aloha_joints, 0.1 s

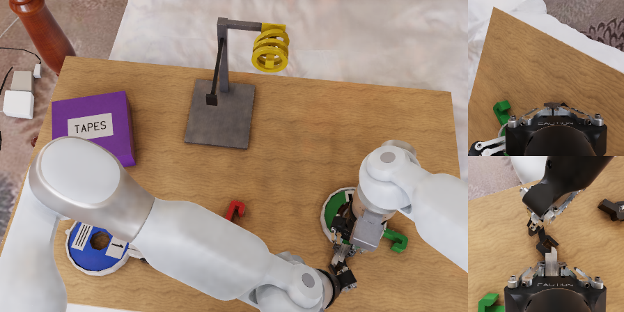R joints 40 47 -93 92 2 32 -63, 430 -211 116, -16 5 -99, 26 97 1, 20. L joints -31 -87 87 -103 -18 39 21, 370 -231 115, 29 -46 -84, -46 70 -55, 0. Camera 151 -32 1072, 44 7 -90, 17 -99 0
[-0.539, -1.521, 1.524, -1.794, -0.311, 0.675, 0.373, 0.00, 0.702, 0.816, -1.628, 1.604, 0.043, 0.563, -1.108, 0.20]

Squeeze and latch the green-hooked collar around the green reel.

[-0.546, -1.490, 1.535, -1.822, -0.305, 0.670, 0.369, 0.00, 0.702, 0.816, -1.628, 1.604, 0.043, 0.563, -1.108, 0.00]
